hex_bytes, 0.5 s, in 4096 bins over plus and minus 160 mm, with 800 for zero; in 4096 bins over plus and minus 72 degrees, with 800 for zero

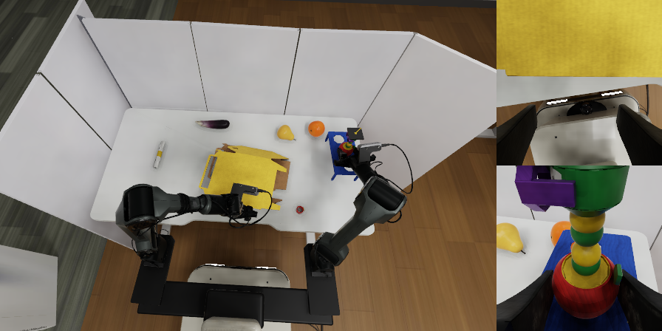R 414 919 544, -16 41 90, 99 2 17, 58. L -40 959 292, 4 98 20, 98 0 -22, 74. Camera 1067, 1 89 46, 100 -1 0

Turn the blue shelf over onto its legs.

5F088D8C98408207F887E7FC7FC8078038038043FC
